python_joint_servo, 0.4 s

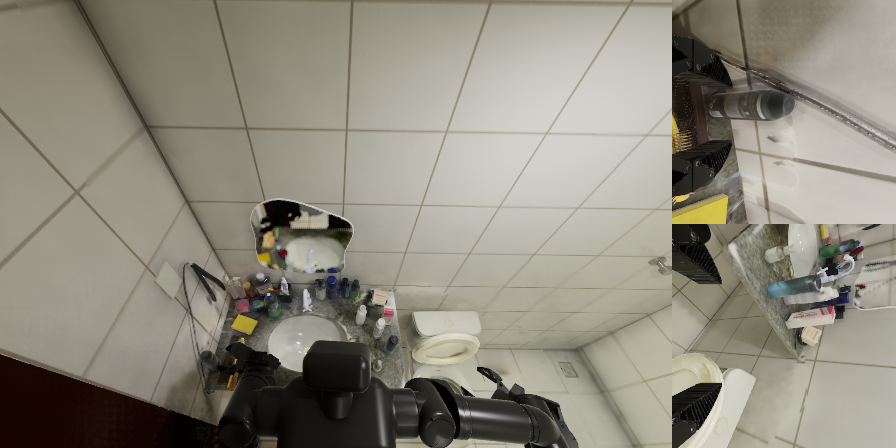R joints 41 -84 56 -67 -104 -82 55, 173 -529 123, 70 56 -44, 62 -78 0, 105. L joints 32 11 2 -125 37 1 84, 234 471 104, 17 87 -47, 98 -19 0, 62. Camera -99 9 1309, 68 0 -73, 1 -100 1
right.servo_j([0.716, -1.475, 0.974, -1.177, -1.809, -1.432, 0.956])
right.gripper.move(0.105)
left.servo_j([0.561, 0.194, 0.033, -2.185, 0.651, 0.012, 1.459])
left.gripper.move(0.062)

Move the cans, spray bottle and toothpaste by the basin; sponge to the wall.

left.servo_j([0.491, 0.171, 0.064, -2.097, 0.657, -0.011, 1.482])
